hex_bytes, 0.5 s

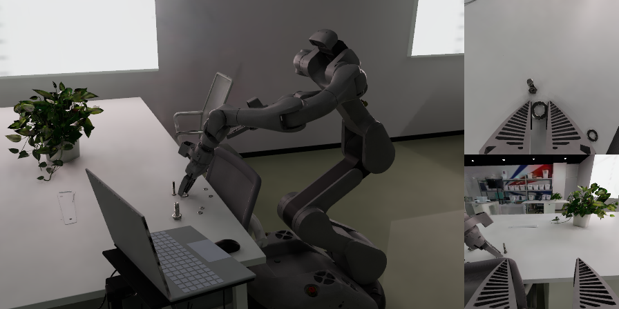R -36 646 2063, -90 32 -30, -32 1 95, 119. L -198 810 1776, -41 88 23, 49 0 87, 30. Camera 829, 0 34 94, 100 0 0

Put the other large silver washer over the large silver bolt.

8008008008008008000327FA7FA80B7FC804808CFC
